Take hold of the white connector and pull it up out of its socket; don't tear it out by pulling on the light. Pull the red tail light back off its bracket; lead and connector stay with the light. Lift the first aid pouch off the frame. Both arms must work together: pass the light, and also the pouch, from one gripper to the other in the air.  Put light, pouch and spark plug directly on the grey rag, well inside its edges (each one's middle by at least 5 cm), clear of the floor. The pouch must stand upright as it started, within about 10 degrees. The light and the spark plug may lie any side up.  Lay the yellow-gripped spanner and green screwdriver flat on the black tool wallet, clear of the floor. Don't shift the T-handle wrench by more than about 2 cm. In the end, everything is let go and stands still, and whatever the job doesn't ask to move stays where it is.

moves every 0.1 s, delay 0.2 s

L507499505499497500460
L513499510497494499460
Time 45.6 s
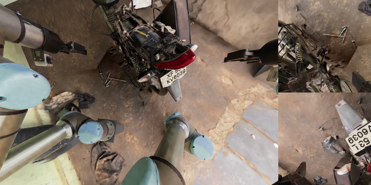C570 R598587315506588547400502510087 L418586333506589546401501511088

L528497520494487498460
L536497527492482498460
L551496537490476497473
L556496542489474497480
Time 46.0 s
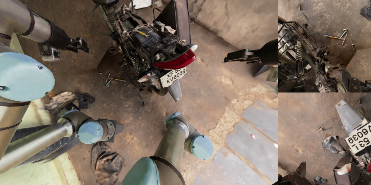C570 R598587315506588547400502510087 L425585338503591542400503500051

L561495545488472496492
L560494544488471497500
L561495544488471496500
L562497544488472496500
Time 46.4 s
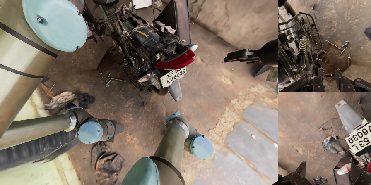C570 R598587315506588547400502510087 L445584353495596528406505466027

L563500543489476496500
L564502542490478496500
L564507540492483496500
L564510540493485495500
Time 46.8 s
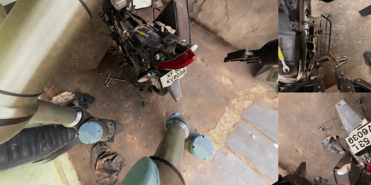C570 R598587315506588547400502510087 L468582370493599511423502436027

L558512534495490496500
L552512530496492496500
L537510521497495497500
L527507515497496498500
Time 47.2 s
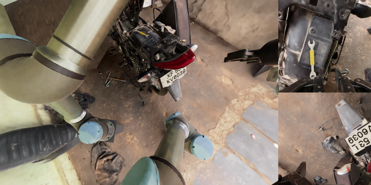C570 R598587315506588547400502510087 L490586384497600502436500423027

L512503507
L506502503
L501501500
hold
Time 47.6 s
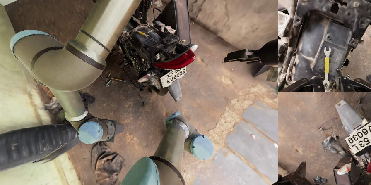C570 R598587315506588547400502510087 L499588389500600499439499420027

L500509501
L500517502500501500500
L498533502
L497540503501502499500
L497538502
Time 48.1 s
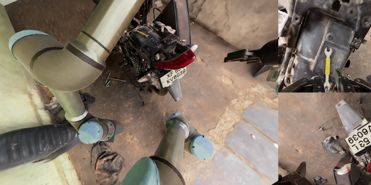C570 R598587315506588547400502510087 L499593389499600499439499421027

L499527501
L500515499
L500509499
L500502499500500500474
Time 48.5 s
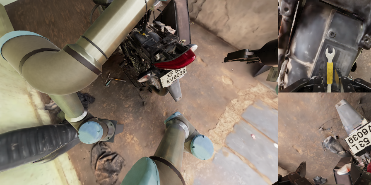C570 R598587315506588547400502510087 L499606390500600500438500422027

L500501500500500500474
L500501500500500500475
L500500500500500500489
L500500500500500500489
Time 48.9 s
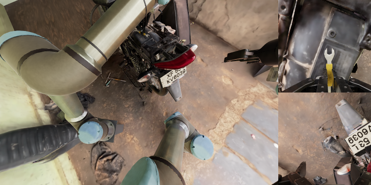C570 R598587315506588547400502510087 L499607390500600500438500422012

L500500500500500500489
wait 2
L500493500
L500485500
L491471498
L482463495500499500490
L458464489500497500490
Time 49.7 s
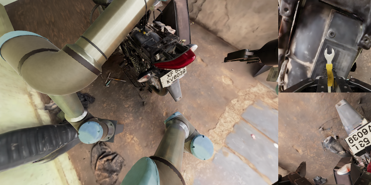C570 R598587315506588547400502510087 L498603390500600500438500422012

L442470485500496500490
L428482482500495500490
L428489482500495500490
L427500482500494500490
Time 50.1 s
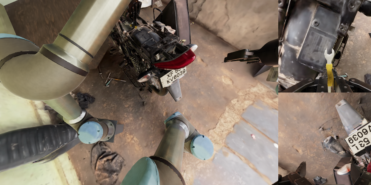C570 R598587315506588547400502510087 L483592386500600500441500419012

L428506483500494500490
L429514483501493500490
L430516483501493500490
L431522482501493500490
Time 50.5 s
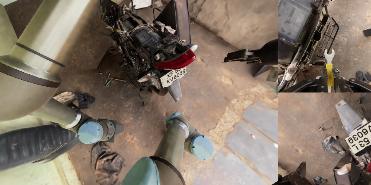C570 R598587315506588547400502510087 L456593379500600499447499415012

L433527482500494500490
L436534482500494500490
L439538481500494500490
L443542481500494500490
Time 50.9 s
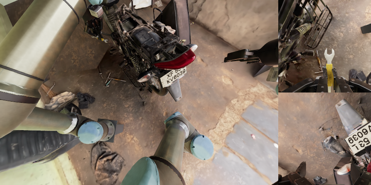C570 R598587315506588547400502510087 L428604372500600499456499410012

L445545480500494500490
L448548480501494500490
L449550480501494500490
L451551480501494500490
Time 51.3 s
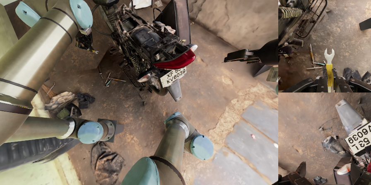C570 R598587315506588547400502510087 L409618366499600499462499407012

L451552480500494500490
L452553480500494500490
L452553481500494500490
L452554481500494500490
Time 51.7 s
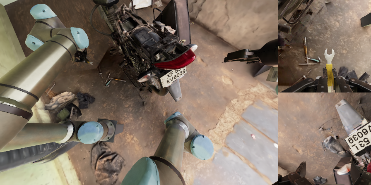C570 R598587315506588547400502510087 L389640357500600500470500404012

L452554480500495500490
L452554480500495500490
L453554480500495500490
L453554480500494500490
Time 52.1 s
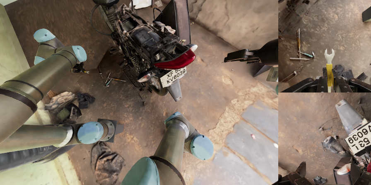C570 R598587315506588547400502510087 L371660350499600500477500403012

L454555479500494499490
L455556479500494499490
L456557479500495500490
L457557480499495500490
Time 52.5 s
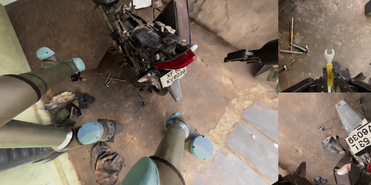C570 R598587315506588547400502510087 L354681342500600500485500401012

L457558479499495500490
L458559479500495500490
L459559479500495500490
L460560479500495500490
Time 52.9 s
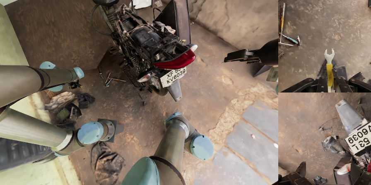C570 R598587315506588547400502510087 L340699336500600500491500400012

L460560480500495500490
L462561479500496500490
L463561479500496500490
L464562479500496500490
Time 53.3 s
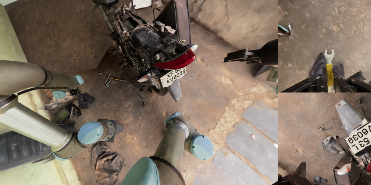C570 R598587315506588547400502510087 L324724327500600500498500400012

L464562479500495500490
L464562478500495500490
L465562478500495500490
L465562479500496500490
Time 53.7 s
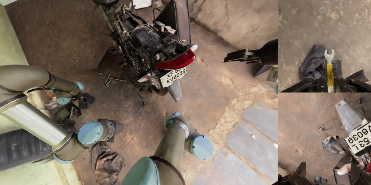C570 R598587315506588547400502510087 L312744320500600500503500400012

L465563479500496500490
L469556481500497500490
L473549483500497500490
L481534488
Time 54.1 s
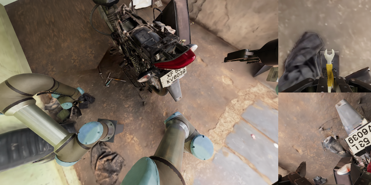C570 R598587315506588547400502510087 L299767312500600500508500400012

L486525491500498500490
L494511496
L497505499
hold
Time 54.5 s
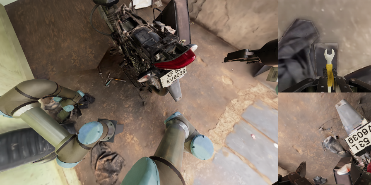C570 R598587315506588547400502510087 L292780308500600500511500401012

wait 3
L503505499
L506510498
L513521497
L519529496
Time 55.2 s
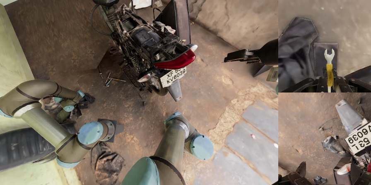C570 R598587315506588547400502510087 L292781308500600500511500401012

L518536495
L513537496
L504530497
L499522499
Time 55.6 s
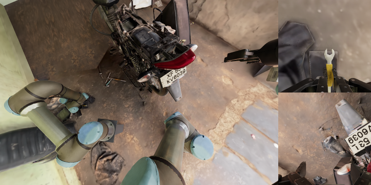C570 R598587315506588547400502510087 L298794306500600500511500401012

L497512500
L498508500
L499504499500499500515
L499502500500499500515
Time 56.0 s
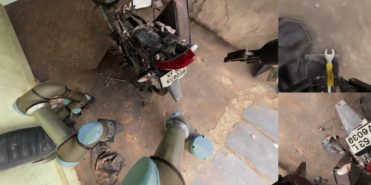C570 R598587315506588547400502510087 L298800306500600500511500401012

L500501499500499500515
L500500500500500500506
hold
hold
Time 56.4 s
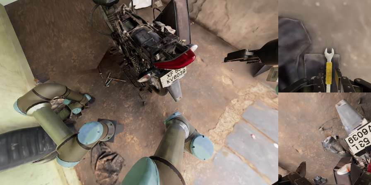C570 R598587315506588547400502510087 L298800306500600500512500401026

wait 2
L500492500
L500485500
L504469505
L508459510
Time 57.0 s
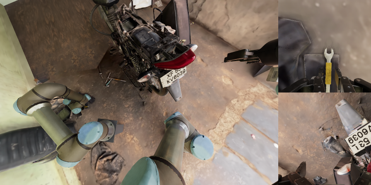C570 R598587315506588547400502510087 L298799305500600500512500401026

L522454525
L532456536
L542467548500495500500
L542476553500490500500
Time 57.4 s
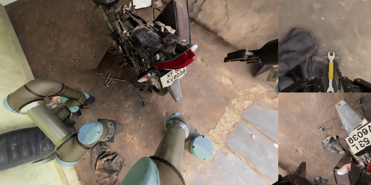C570 R598587315506588547400502510087 L306784313500600499512499401026

L544490557500485500500
L543497558500483501500
L543503559500481501500
L543505558500480500500
